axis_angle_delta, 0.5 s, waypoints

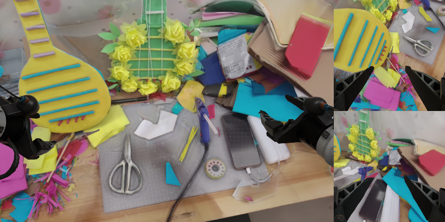R 356 -296 166, 77 23 -59, 28 -96 -1, 82. L 398 251 168, 23 -26 -94, -90 -43 -10, 82. Camera 110 16 824, 39 -7 -92, -19 -98 0

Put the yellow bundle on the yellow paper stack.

left position: -3.7 -4.9 -5.6; rotation: 0.51 0.78 -0.35 11.5
